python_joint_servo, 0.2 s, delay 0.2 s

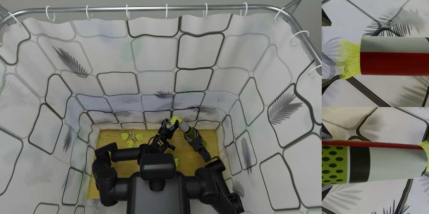R joints 23 -32 2 -106 0 -24 7, 419 -224 216, 88 48 6, 39 -78 49, 66. L joints -47 29 -81 -126 -119 21 -59, 417 -95 398, 88 -46 8, 42 71 -57, 80. Camera -120 -19 1436, 52 0 -85, -2 -100 -1
right.servo_j([0.401, -0.563, 0.038, -1.856, 0.009, -0.421, 0.125])
right.gripper.move(0.066)
left.servo_j([-0.814, 0.507, -1.409, -2.205, -2.084, 0.361, -1.035])
left.gripper.move(0.080)

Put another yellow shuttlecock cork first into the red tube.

right.gripper.move(0.024)
left.servo_j([-0.665, 0.521, -1.236, -2.148, -1.851, 0.439, -1.094])
